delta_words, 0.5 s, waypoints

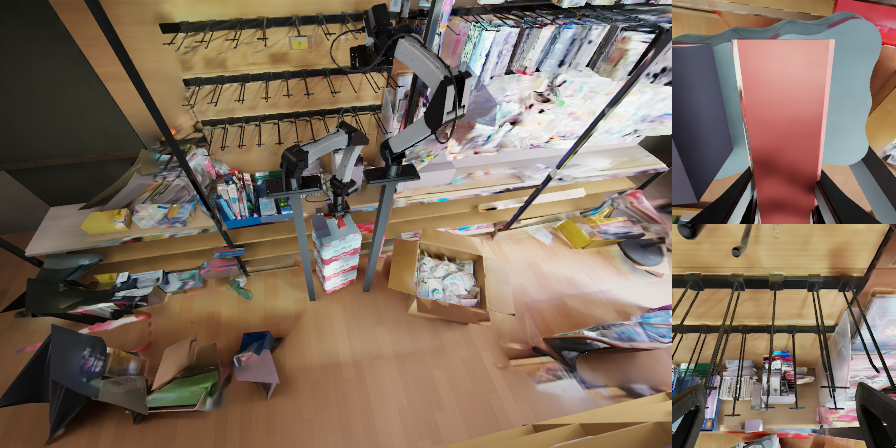R 112 428 1052, -14 55 82, 98 -2 18, 98. L 19 1122 886, 1 100 0, 95 -1 31, 34. Camera 1234, 0 80 60, 100 0 0

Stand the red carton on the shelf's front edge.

R tipaway 0 L right 15 up 39 near 4 tipaway 2 cw 25 tipright 2 close 3
